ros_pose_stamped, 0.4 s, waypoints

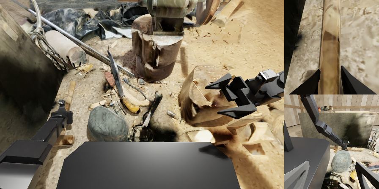R 401 -201 418, -16 99 -1, 99 16 0, 85. L 504 483 28, 63 27 -73, 9 -96 -27, 32. Base. Camera 217 24 759, 50 0 -87, 0 -100 1
right_pose: {position: {x: 0.4007, y: -0.2014, z: 0.4177}, orientation: {x: -0.460, y: -0.541, z: -0.456, w: 0.537}}
right_gripper: {position: 0.0848}
left_pose: {position: {x: 0.5036, y: 0.4830, z: 0.0280}, orientation: {x: -0.931, y: 0.003, z: -0.336, w: 0.144}}
left_gripper: {position: 0.0320}
base: {forward: 0.0000, left: 0.0000, turn_left: 0.000}

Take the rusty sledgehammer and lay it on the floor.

right_pose: {position: {x: 0.4006, y: -0.2014, z: 0.4175}, orientation: {x: -0.460, y: -0.541, z: -0.456, w: 0.536}}
right_gripper: {position: 0.0846}
left_pose: {position: {x: 0.4968, y: 0.4809, z: 0.0201}, orientation: {x: -0.934, y: -0.002, z: -0.326, w: 0.146}}
left_gripper: {position: 0.0000}
